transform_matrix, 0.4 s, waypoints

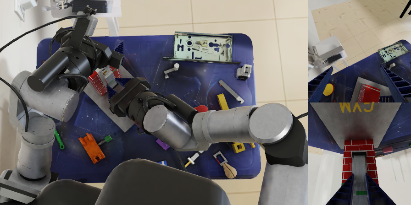R 344 179 121, 35 62 -70, -87 49 0, 26. L 435 219 252, 79 -12 -60, -15 -99 0, 103. Camera 138 -1 1166, 18 5 -98, 28 -96 0
right matrix: -0.343 -0.874 0.345 0.344 -0.613 0.487 0.622 0.179 -0.712 0.001 -0.702 0.121; gripper: 0.026
left matrix: 0.597 -0.146 0.789 0.435 -0.085 -0.989 -0.119 0.219 0.798 0.004 -0.603 0.252; gripper: 0.103

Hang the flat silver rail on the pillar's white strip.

right matrix: -0.342 -0.874 0.346 0.346 -0.614 0.487 0.622 0.181 -0.712 0.000 -0.703 0.121; gripper: 0.000
